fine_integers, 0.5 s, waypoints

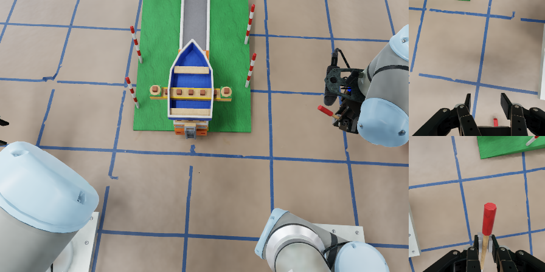R 353 -375 207, 6 -1 -100, 98 -16 6, 23. L 290 489 155, 9 -24 -97, -99 -15 -5, 53. Camera -4 -44 900, 39 1 -92, 5 -100 1
35315,-37504,20750,23588,20007,637,2268,29022,48942,15532,22717,-19603,3355,5312

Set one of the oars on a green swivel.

36728,-33958,21826,23238,20244,711,0,27645,52278,14304,23179,-19563,2655,5319
